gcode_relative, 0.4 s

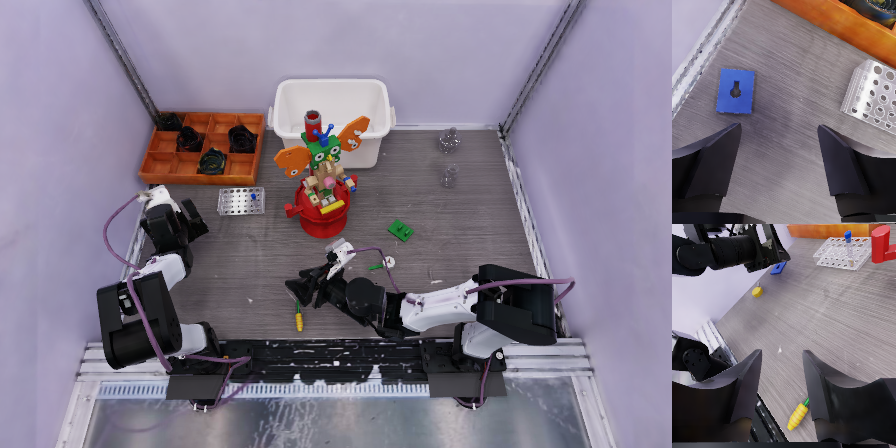R 150 88 158, 61 79 -9, 68 -58 -45, 43. L 337 415 71, 80 33 -50, 43 -90 10, 79. Camera -171 7 968, 49 -1 -87, -1 -100 0

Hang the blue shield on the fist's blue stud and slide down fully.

T1 G91 G1 X1.6 Y-0.9 Z0.5 A0.2 B0.0 C-0.1 S42.7
T2 G91 G1 X-10.2 Y47.2 Z-30.7 A1.2 B2.9 C4.5 S79.6
